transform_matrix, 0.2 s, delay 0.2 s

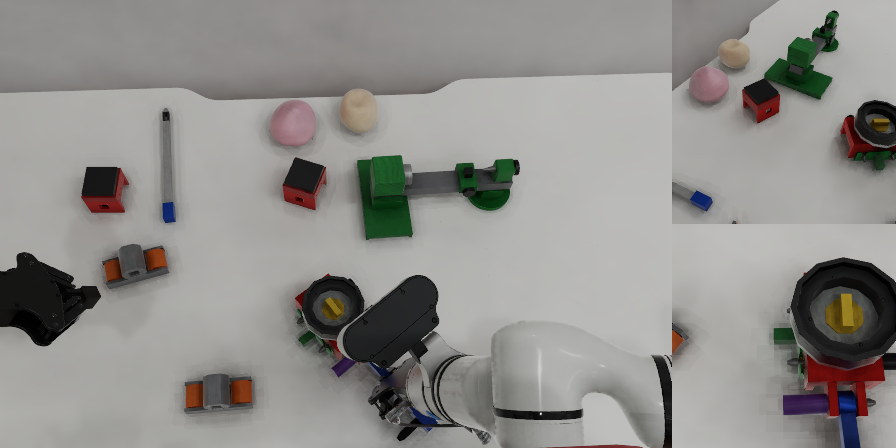R 275 -34 33, 27 21 -94, 62 -78 0, 9. L 336 267 177, 27 -60 -76, -87 -48 7, 0. Camera 95 37 796, 45 -2 -90, -5 -100 0
right matrix: 0.736 0.621 0.272 0.275 0.583 -0.784 0.212 -0.034 0.344 0.003 -0.939 0.033; gripper: 0.009
left matrix: 0.409 -0.873 0.266 0.336 -0.640 -0.482 -0.598 0.267 0.650 0.074 -0.756 0.177; gripper: 0.000

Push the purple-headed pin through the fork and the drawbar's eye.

right matrix: 0.644 0.727 0.238 0.298 0.684 -0.687 0.246 -0.026 0.342 0.005 -0.940 0.033; gripper: 0.000
left matrix: 0.359 -0.874 0.326 0.348 -0.650 -0.486 -0.585 0.299 0.670 -0.002 -0.743 0.191
